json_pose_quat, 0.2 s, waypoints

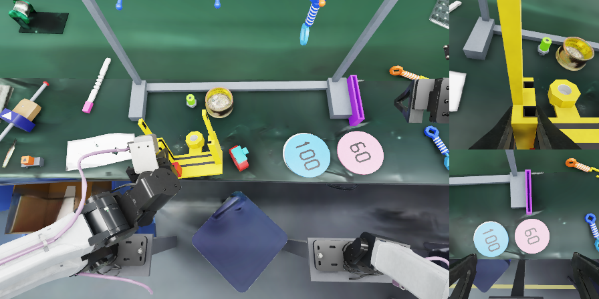R 281 -351 294, 45 3 -89, 0 -100 -3, 90. L 233 172 112, 83 -2 -55, 9 -98 16, 16. Camera 55 3 715, 30 2 -95, 2 -100 -2
{"right": {"position": [0.281, -0.351, 0.294], "rotation": [0.014, -0.973, 0.003, -0.232], "gripper": 0.090}, "left": {"position": [0.233, 0.172, 0.112], "rotation": [0.053, 0.878, 0.077, 0.469], "gripper": 0.016}}

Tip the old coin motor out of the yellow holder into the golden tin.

{"left": {"position": [0.255, 0.179, 0.129], "rotation": [-0.002, 0.821, 0.095, 0.563], "gripper": 0.000}}
